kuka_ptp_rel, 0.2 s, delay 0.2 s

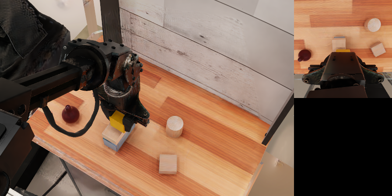R joints 8 4 38 2 48 8, 255 25 79, 1 0 -100, -4 -100 0, 27. Camera 29 -154 631, 43 25 -86, 50 -86 0

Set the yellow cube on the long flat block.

PTP_REL {A1 0.40, A2 0.21, A3 0.04, A4 0.43, A5 -0.21, A6 -0.55}
GRIP(16.4)
